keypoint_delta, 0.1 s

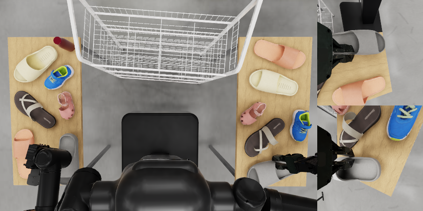R 585 1128 -358, -22 95 -24, 26 -18 -95, 6. L -527 1131 -327, -5 96 -27, -98 0 17, 7. Camera 1109, -1 100 -6, 100 1 0

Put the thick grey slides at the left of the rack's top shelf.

R499477501502499496499501508 L498476502504499500491500502
